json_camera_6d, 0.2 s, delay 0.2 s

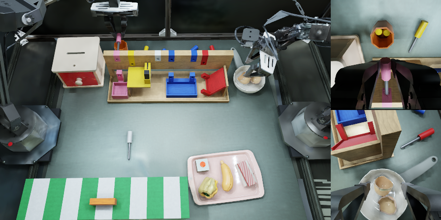R 290 -148 849, -40 30 87, 25 -87 42, 53. L -166 -269 861, 1 63 78, 100 -1 0, 15. Camera 770, 1 -44 -90
{"right": {"position": [0.290, -0.148, 0.849], "rotation": [-0.884, -0.380, -0.274, 0.247, -0.875, 0.417], "gripper": 0.053}, "left": {"position": [-0.166, -0.269, 0.861], "rotation": [-0.009, -0.780, 0.625, 1.000, -0.013, -0.002], "gripper": 0.015}}

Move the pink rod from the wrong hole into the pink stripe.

{"right": {"position": [0.290, -0.148, 0.849], "rotation": [-0.884, -0.379, -0.273, 0.246, -0.875, 0.417], "gripper": 0.052}, "left": {"position": [-0.164, -0.263, 0.858], "rotation": [-0.007, -0.779, 0.626, 1.000, -0.014, -0.006], "gripper": 0.000}}
